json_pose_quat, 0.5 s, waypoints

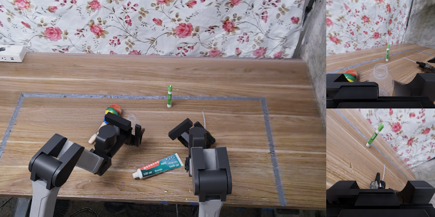R 462 -270 32, 91 -5 -41, 25 -72 64, 48. L 487 -4 54, 88 -45 -13, -46 -89 0, 74. Camera -330 -138 1166, 63 2 -77, 3 -100 0
{"right": {"position": [0.462, -0.270, 0.032], "rotation": [0.220, 0.784, 0.299, 0.498], "gripper": 0.048}, "left": {"position": [0.487, -0.004, 0.054], "rotation": [0.153, 0.731, -0.178, 0.641], "gripper": 0.074}}

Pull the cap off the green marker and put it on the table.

{"right": {"position": [0.392, -0.262, 0.052], "rotation": [0.194, 0.820, 0.274, 0.464]}, "left": {"position": [0.427, 0.024, 0.074], "rotation": [0.240, 0.786, -0.071, 0.566]}}
